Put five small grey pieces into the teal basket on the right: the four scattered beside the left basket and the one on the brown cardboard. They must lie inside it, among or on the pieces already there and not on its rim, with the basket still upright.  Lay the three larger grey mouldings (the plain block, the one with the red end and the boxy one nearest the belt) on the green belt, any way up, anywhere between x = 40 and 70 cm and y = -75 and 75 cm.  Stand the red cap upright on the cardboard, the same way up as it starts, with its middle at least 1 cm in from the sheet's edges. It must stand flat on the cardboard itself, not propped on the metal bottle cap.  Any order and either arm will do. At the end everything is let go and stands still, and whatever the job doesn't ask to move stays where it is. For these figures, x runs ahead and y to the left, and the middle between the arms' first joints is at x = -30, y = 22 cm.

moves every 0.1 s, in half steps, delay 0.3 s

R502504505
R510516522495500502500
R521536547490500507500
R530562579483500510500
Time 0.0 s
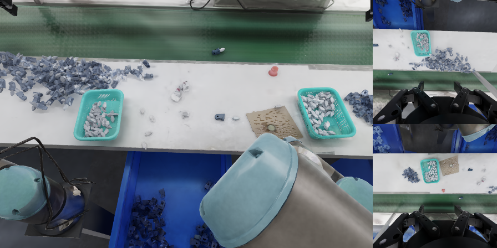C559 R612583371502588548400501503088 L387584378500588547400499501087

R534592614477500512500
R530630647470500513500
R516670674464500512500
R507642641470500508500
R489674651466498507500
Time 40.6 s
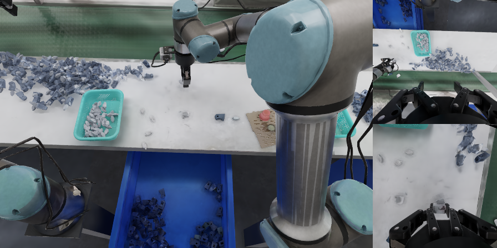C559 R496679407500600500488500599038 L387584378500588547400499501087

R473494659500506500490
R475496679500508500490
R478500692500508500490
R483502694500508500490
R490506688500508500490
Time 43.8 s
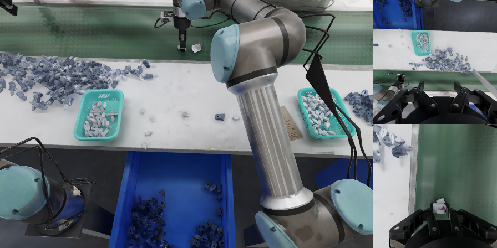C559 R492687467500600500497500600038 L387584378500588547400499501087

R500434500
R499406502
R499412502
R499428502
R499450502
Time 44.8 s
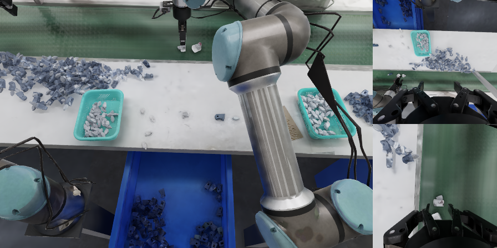C559 R492675466500600499497501600056 L387584378500588547400499501087

R500492500
R500496500
hold
hold
hold
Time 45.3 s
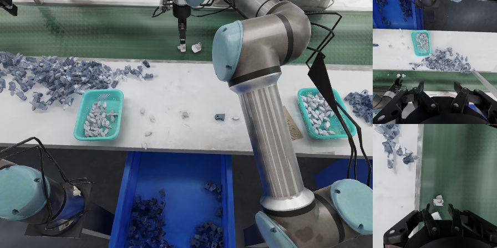C559 R492674467500600500497500600056 L387584378500588547400499501087

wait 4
R498502495
R494500484
R488496464
R479492438500502500500
R475490408500504500500
R473490378
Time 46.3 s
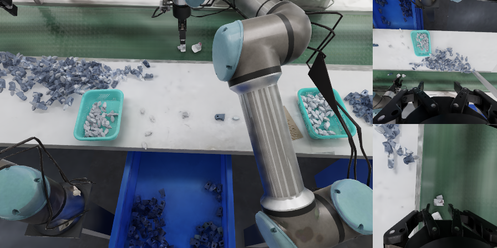C559 R492674466500600500497500600056 L387584378500588547400499501087

R475490351500506500500
R478492324500506500500
R484496300500508500500
R494500278500508500500
R503504263500508500500
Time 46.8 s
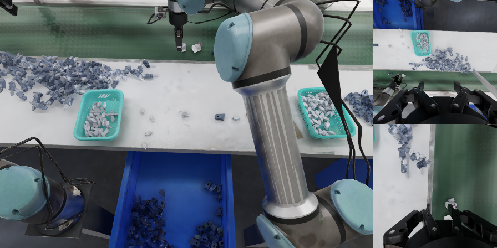C559 R488673449500600499499501600056 L387584378500588547400499501087

R515510250502506501500
R528514247502506501500
R537520251500506500500
R544522264
R547524282500506500500
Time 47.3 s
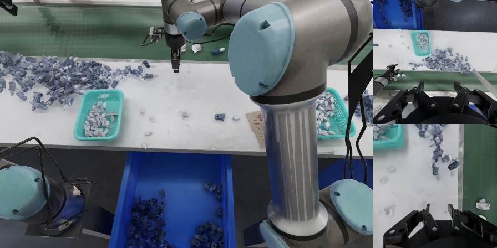C559 R488673414500600500502500600056 L387584378500588547400499501087

R546522308
R542520343
R532516385
R522510427
R512506457
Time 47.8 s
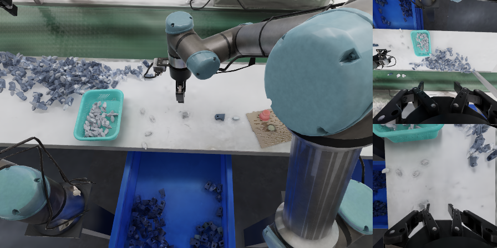C559 R495677381500600500505500600056 L387584378500588547400499501087

R507502479
R502500490
R502500496
hold
hold
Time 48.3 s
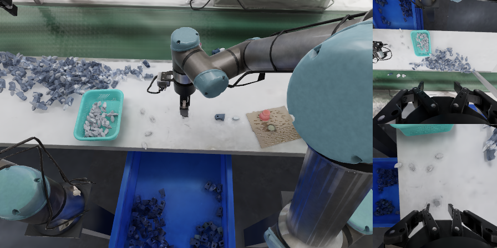C559 R497678372500600500506500600056 L387584378500588547400499501087

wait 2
R501510503500504500500
R503520503
R503530503
R504538502500506500500
R504540502
R504540502
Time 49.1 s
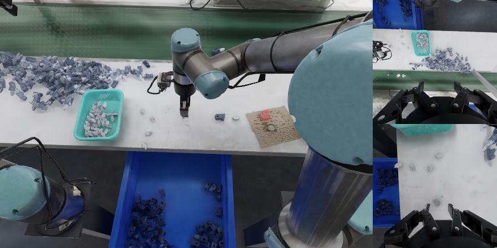C559 R497679372500600500506500600056 L387584378500588547400499501087

R502534501
R503530499
R503526499
R503520499498500499460
R503514499498500499460
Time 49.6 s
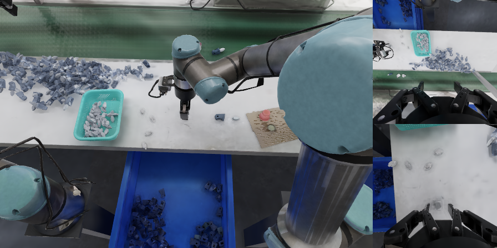C559 R498684372500600500508500600056 L387584378500588547400499501087

R502510501498500499460
R502506501
R502504501500500500460
R502502501500500500469
R501482503500500500482
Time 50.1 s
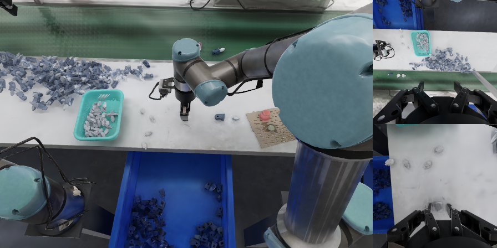C559 R498686372500600500508500600031 L387584378500588547400499501087

R502464501500500500482
R500452500500500500482
R500444500
R500456500
R500470500
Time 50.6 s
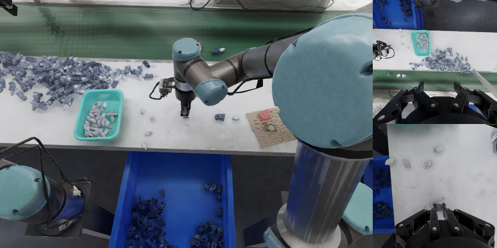C559 R498685372500600499508500600019 L387584378500588547400499501087

R500482500
R498488499
R498492499
R498494499
R498496499
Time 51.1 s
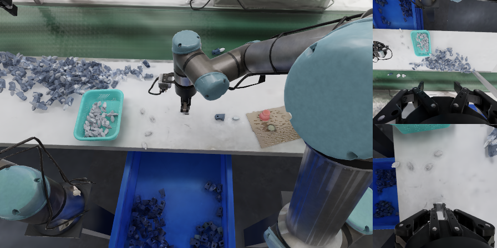C559 R498680372500600500508500600019 L387584378500588547400499501087

hold
hold
hold
hold
R500500504
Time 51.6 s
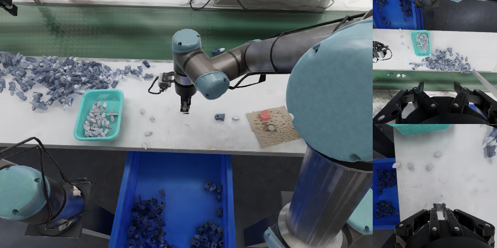C559 R498679372500600500508500600019 L387584378500588547400499501087

R502500516500494500490
R506500536500490500490
R511500558500482500490
R519500581500476500490
R524500603500468500490
R532498624500462500490
R541500643498456499490
R552500659498452499490
R563502673498446499490
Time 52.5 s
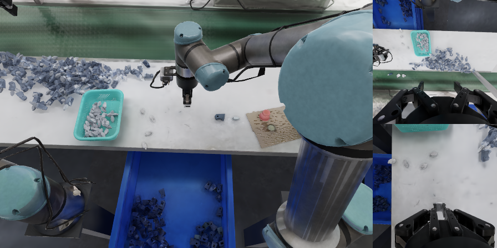C559 R500678383500600500496500600019 L387584378500588547400499501087

R577502681500444500490
R589504687500440500490
R601506690500438500490
R613508689500438500490
R621510686500438500490
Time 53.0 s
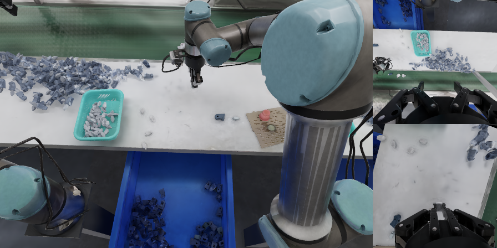C559 R507678405500600500472500596019 L387584378500588547400499501087

R630510679500438500490
R636512671498440499490
R639514659498442499490
R639514645498444499490
R635514630500448500490
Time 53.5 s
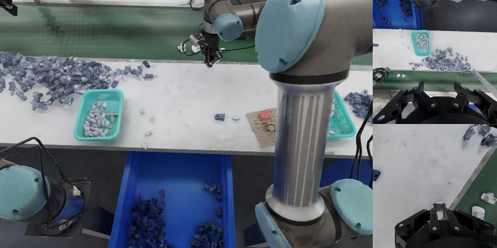C559 R525679436500600500440500580019 L387584378500588547400499501087

R628514614500452500490
R618514599500458500490
R604514581500464500490
R586512563498472499490
R564512544498480499490
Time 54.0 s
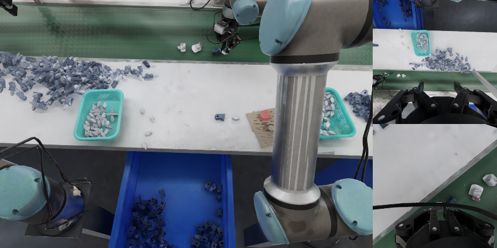C559 R544680457500600500421500561019 L387584378500588547400499501087

R542510528498488499490
R526508516500494500490
R516506507
R510506502
R505504502
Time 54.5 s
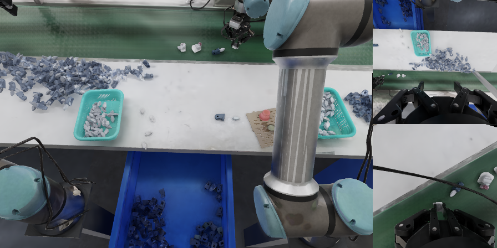C559 R554681465500600500414500551019 L387584378500588547400499501087

R504506500
R504506500
R503504499
R503504499
hold
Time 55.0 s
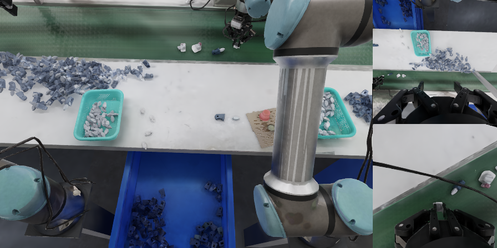C559 R555681465500600500414500550019 L387584378500588547400499501087

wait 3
R498508499
R498516499
R498524499
R497530501
R499528502
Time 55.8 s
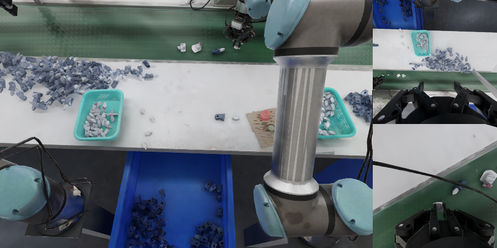C559 R555682465500600500414500551019 L387584378500588547400499501087

R499526502
R500518500
R498512499
R498506499500498500518
R498502499500498500518
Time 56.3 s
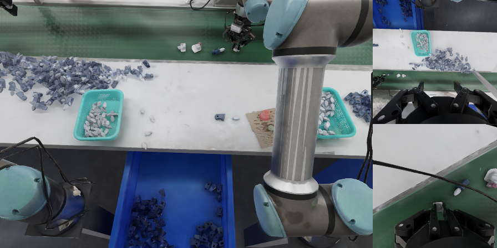C559 R555686465500600500414500551019 L387584378500588547400499501087

R498500499500498500518
R498498499500500500518
R498482499500500500517
R500464500
R500436500
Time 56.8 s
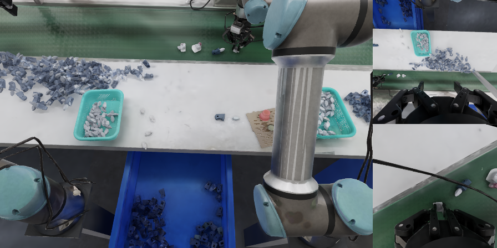C559 R555687465500600500413500550027 L387584378500588547400499501087

R499406502
R499414502
R499430502
R499452502
R499470502
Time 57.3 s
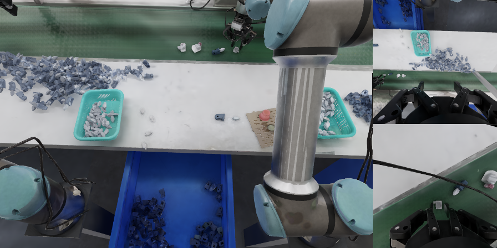C559 R555681465500600500413500550036 L387584378500588547400499501087

R499482502
R499488502
R499492502
R499494502
hold
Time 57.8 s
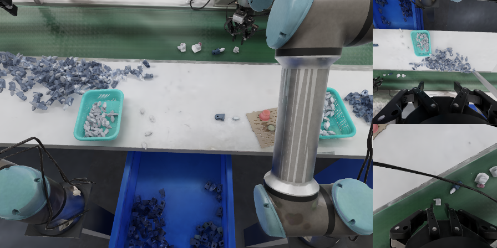C559 R555675465500600500413500550036 L387584378500588547400499501087

hold
hold
hold
hold
hold
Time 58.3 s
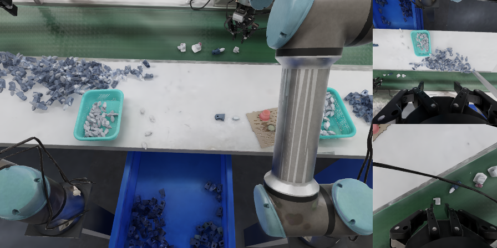C559 R555674465500600500413500550036 L387584378500588547400499501087

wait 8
R478502490498496499500
R422504463500480500500
R340506417500460500500
R253506357500436500500
R283500372500444500500
R236502316500426500500
R304500355500444500500
R262504293502426501500
R321502337502444501500
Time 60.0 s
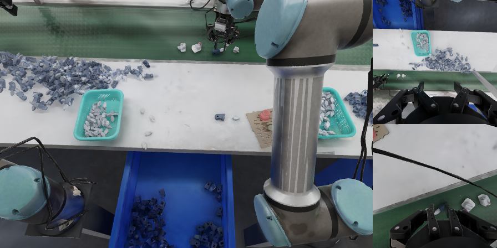C559 R528676450500600499404500528036 L387584378500588547400499501087

R285504270502426501500
R340502319502442501500
R315504257502428501500
R365502312502444501500
R354506264500432500500
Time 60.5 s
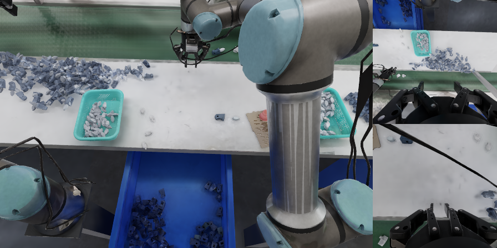C559 R496677421500600499400500493036 L387584378500588547400499501087

R395504319500448500500
R395506289500442500500
R408504290502442501500
R425504315502450501500
R449500365502464501500
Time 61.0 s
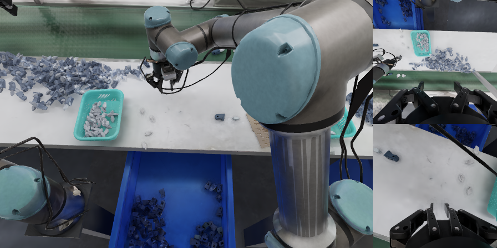C559 R475678390500600499407500462036 L387584378500588547400499501087

R470498416502478501500
R485496456500488500500
R492496479
R497496492
R499496497
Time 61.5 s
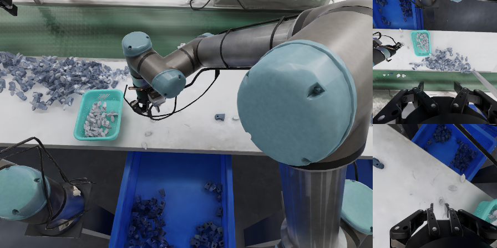C559 R466679368500600499417500444036 L387584378500588547400499501087

R500496500
hold
hold
hold
hold
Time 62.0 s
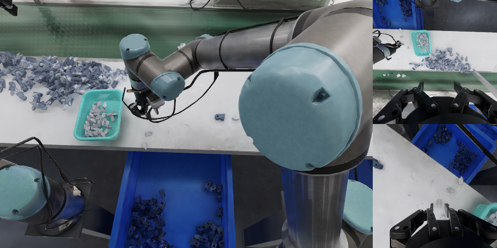C559 R466679367500600499418500443036 L387584378500588547400499501087

hold
R497510501
R498518499502498501500
R498528499
R499538497
R500542496
R499544497
R501540498
R501534498
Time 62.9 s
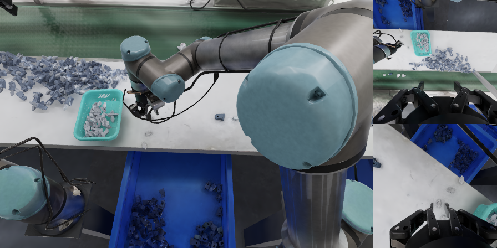C559 R465681367500600500418500443036 L387584378500588547400499501087

R501526498499498497464
R502518496498498499464
R502512496498498499464
R501508498
R501506498500498500473
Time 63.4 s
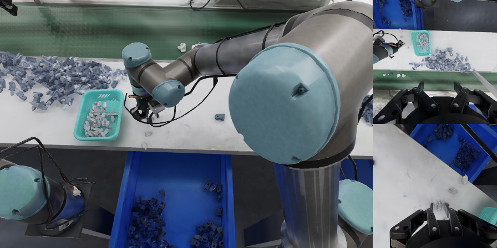C559 R465686367500600500418500442036 L387584378500588547400499501087

R501506498500500500488
R501486498500500500488
R501468498500500500488
R501426498
R500386500
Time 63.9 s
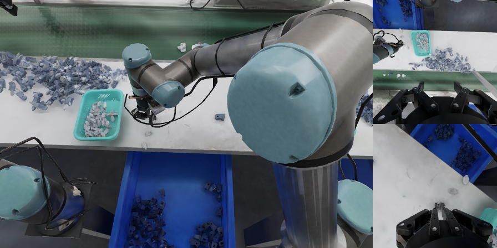C559 R465686367500600500419500442013 L387584378500588547400499501087

R499398502
R500422500
R500454500
R500474500
R500486500
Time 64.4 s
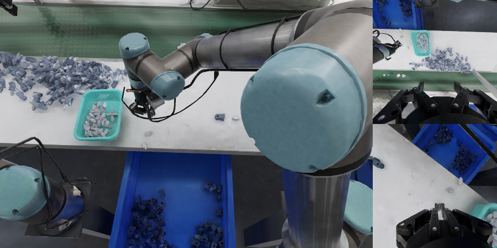C559 R465675366500600500419500442013 L387584378500588547400499501087

R500492500
R500494500
hold
hold
hold
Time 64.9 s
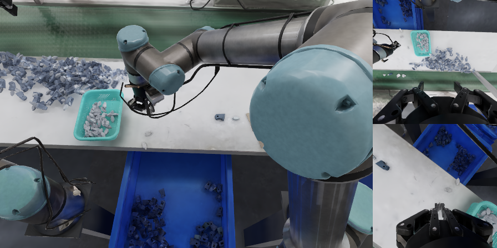C559 R465672366500600500419500442013 L387584378500588547400499501087

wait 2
R507502508501502498490
R532500527501510498490
R568498559500520500490
R617494592500534500490
R666490623500548500490
R718488644500562500490
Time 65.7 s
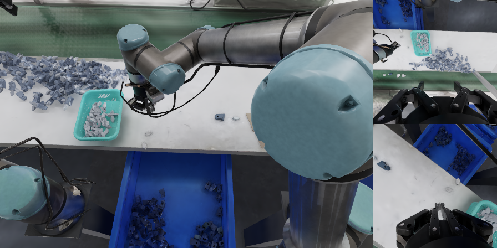C559 R466672367500600500418500443013 L387584378500588547400499501087

R683490615500552500490
R720490616500562500490
R758488613500570500490
R713492587500558500490
R758490585500570500490
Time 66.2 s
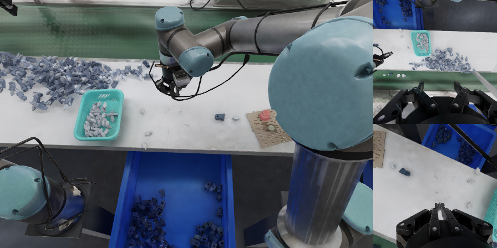C559 R493670386500600500406500466013 L387584378500588547400499501087

R692494555500552500490
R740494551500564500490
R784494535500576500490
R737496523500564500490
R773498506500576500490
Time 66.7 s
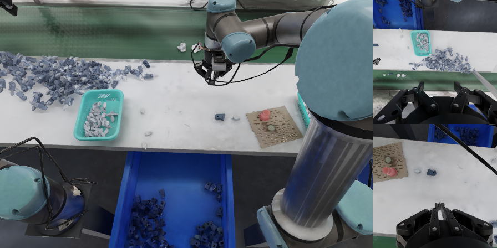C559 R528668400500600500400500499013 L387584378500588547400499501087

R701500496500556500490
R734500477500568500490
R759502454500578500490
R712502457500564500490
R728504436500572500490
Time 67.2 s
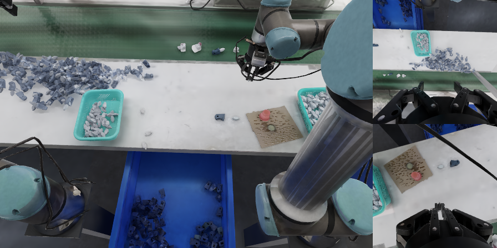C559 R565668402500600500406500534013 L387584378500588547400499501087

R728506416500576500490
R733508396500580500490
R723510383499582502490
R699510379499578502490
R663510385499568502490
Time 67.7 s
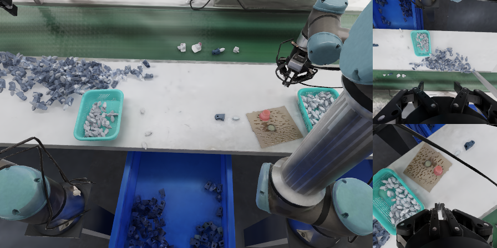C559 R601668394500600500426500567013 L387584378500588547400499501087

R627510401500556500490
R588508425500540500490
R554506452500526500490
R530504472500514500490
R515502485500508500490
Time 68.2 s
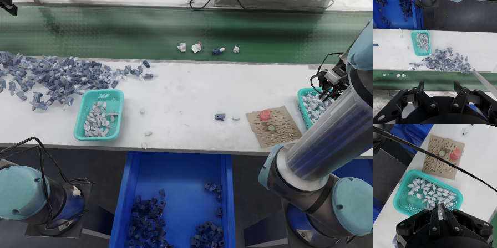C559 R627669377500600500454500589013 L387584378500588547400499501087

R506502492
R502502495
hold
hold
hold
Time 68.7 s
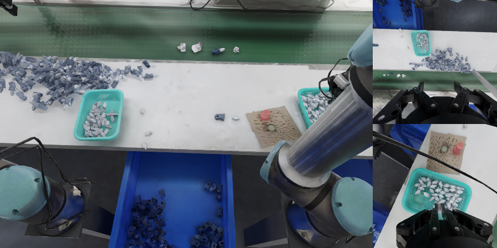C559 R631670374500600500460500592013 L387584378500588547400499501087

R500510500
R500518500
R500528500
R500534500
R500536500
R499538502
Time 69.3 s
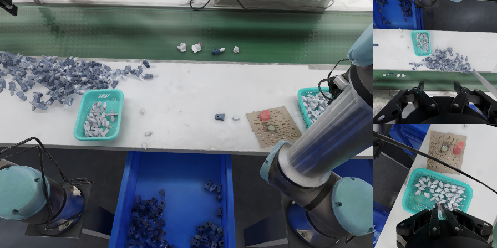C559 R631671374500600500460500592013 L387584378500588547400499501087

R499538502
R499540502
R500536500
R500530500
R498520499500500500518
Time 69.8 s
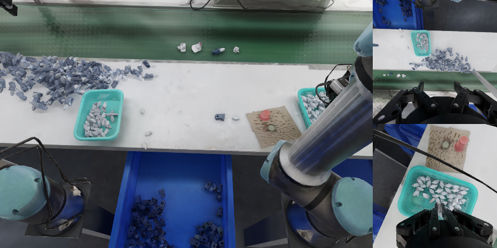C559 R631676374500600500460500592013 L387584378500588547400499501087

R500512500500500500518
R500506500500500500518
R499502502498500499518
R499484502498500499516
R499468502
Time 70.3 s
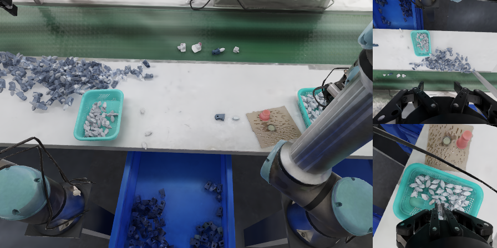C559 R631680373500600500460500592014 L387584378500588547400499501087

R499436502
R499412502
R499424502
R499442502
R497466501
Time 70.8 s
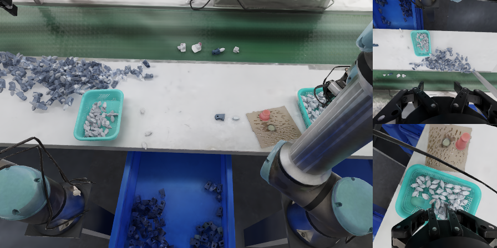C559 R631677373500600500461500592031 L387584378500588547400499501087

R500480500
R500490500
R500494500
hold
hold
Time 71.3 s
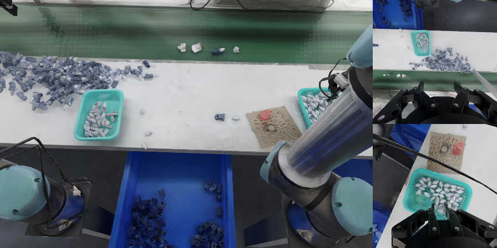C559 R631669373500600500461501592031 L387584378500588547400499501087

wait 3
R496502505
R482500516
R459500532
R429500551
R396502572
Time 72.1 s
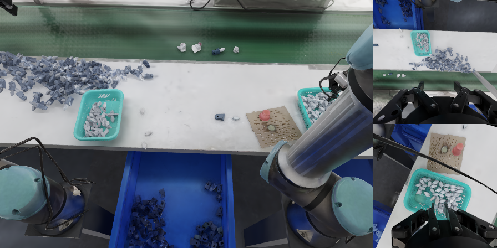C559 R631668374500600500460500592031 L387584378500588547400499501087

R360502587
R323504596
R285504599
R247508595
R296506569
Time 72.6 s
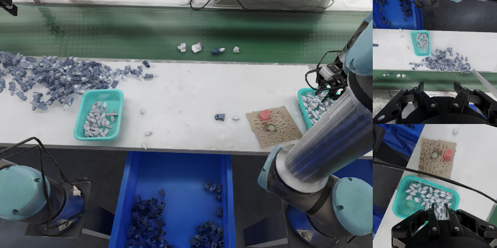C559 R617668384500600500460500592031 L387584378500588547400499501087

R271510557
R243512541
R291510527
R252512512
R222516490
